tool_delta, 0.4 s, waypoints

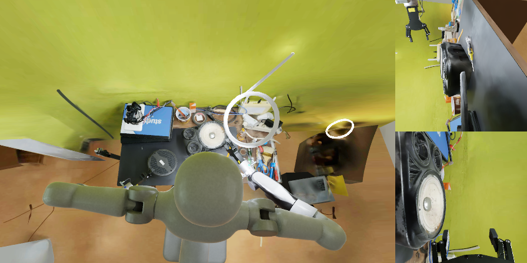R 181 1098 348, -55 15 82, -4 -99 15, 69. L -248 1210 217, 71 23 66, -16 97 -17, 11. Camera 1317, 1 93 36, 100 -1 0

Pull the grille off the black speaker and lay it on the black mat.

R500500500500500500501 L502531503498497500489
